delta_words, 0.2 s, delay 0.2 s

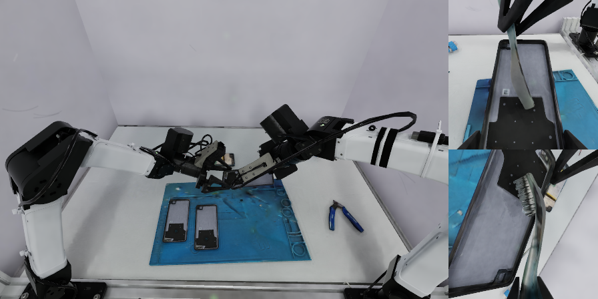R 128 457 470, -23 80 56, -45 -59 67, 15. L 15 513 464, 94 33 -7, -7 -1 -100, 73. Camera 656, 1 65 76, 100 -1 0

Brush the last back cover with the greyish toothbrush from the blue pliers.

R left 8 up 6 away 9 tipaway 3 cw 2 tipleft 1 close 15 L down 3 away 1 tipnear 1 close 11
